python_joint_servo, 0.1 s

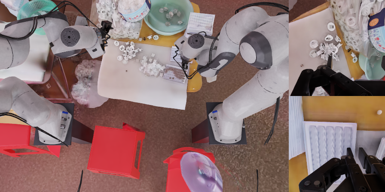R joints 24 7 4 -160 -52 173 -5, 318 -256 23, 17 -1 -99, -98 13 -17, 18. L joints -42 -22 4 -161 40 170 41, 360 151 238, 50 -27 -82, 73 -39 57, 86. Camera -246 -28 1251, 28 0 -96, -1 -100 0
right.servo_j([0.419, 0.116, 0.064, -2.787, -0.906, 3.022, -0.094])
right.gripper.move(0.018)
left.servo_j([-0.739, -0.386, 0.066, -2.805, 0.702, 2.959, 0.712])
left.gripper.move(0.086)

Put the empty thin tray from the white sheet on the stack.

right.servo_j([0.403, 0.102, 0.059, -2.827, -0.898, 3.017, -0.122])
right.gripper.move(0.017)
